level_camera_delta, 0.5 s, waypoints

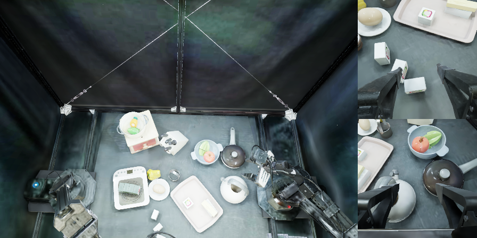R 305 1111 314, -66 70 27, 44 6 90, 59. L -46 1176 42, 37 58 73, 89 -1 -45, 51. Camera 1247, 1 90 44, 100 -2 0

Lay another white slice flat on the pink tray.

R500500500 L481510471498492501501
